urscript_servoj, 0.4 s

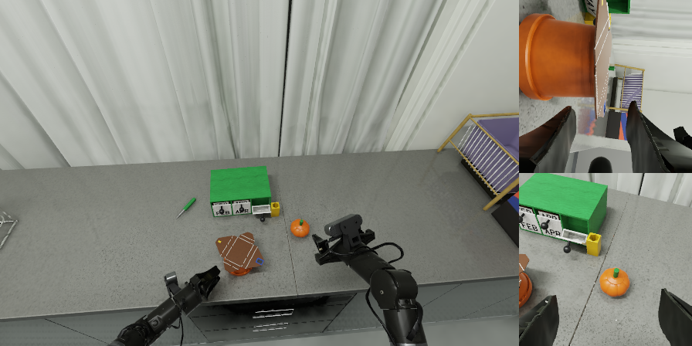R joints -4 50 -60 24 50 -27, 268 -226 253, 81 28 -52, 35 -94 4, 69. L joints -25 67 -11 34 -47 -114, 237 81 98, 67 -73 -15, 8 -13 99, 34. Camera -50 -27 854, 66 -4 -75, -7 -100 0
servoj([-0.0697, 0.8733, -1.0524, 0.4262, 0.8711, -0.4715]) # right
rq_move(79) # right
servoj([-0.4279, 1.1708, -0.1900, 0.5874, -0.8278, -1.9950]) # left
rq_move(168) # left

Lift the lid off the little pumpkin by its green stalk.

servoj([-0.1335, 0.8658, -0.9202, 0.5623, 0.8409, -0.6215]) # right
rq_move(80) # right
servoj([-0.4550, 1.2162, -0.3462, 0.5172, -0.6840, -1.8011]) # left
